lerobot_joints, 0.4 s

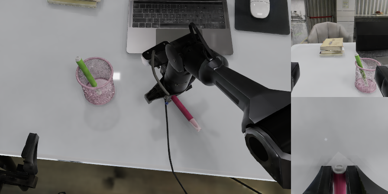R joints 33 127 -96 0 53 0, 381 -36 14, 8 6 -99, 59 -81 0, 13. L joints -7 3 0 -3 4 3, 180 271 197, 100 -9 2, -9 -99 -6, 89. Camera 8 4 733, 45 3 -89, 7 -100 0
{"right_j1.pos": 32.5, "right_j2.pos": 126.6, "right_j3.pos": -96.5, "right_j4.pos": 0.3, "right_j5.pos": 53.4, "right_j6.pos": 0.0, "right_grip.pos": 15, "left_j1.pos": -7.5, "left_j2.pos": 2.6, "left_j3.pos": 0.0, "left_j4.pos": -3.5, "left_j5.pos": 4.5, "left_j6.pos": 2.8, "left_grip.pos": 100}

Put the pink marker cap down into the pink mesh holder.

{"right_j1.pos": 33.9, "right_j2.pos": 107.7, "right_j3.pos": -81.7, "right_j4.pos": 0.6, "right_j5.pos": 31.5, "right_j6.pos": 0.2, "right_grip.pos": 0, "left_j1.pos": -7.5, "left_j2.pos": 2.6, "left_j3.pos": 0.0, "left_j4.pos": -3.5, "left_j5.pos": 4.5, "left_j6.pos": 2.8, "left_grip.pos": 100}
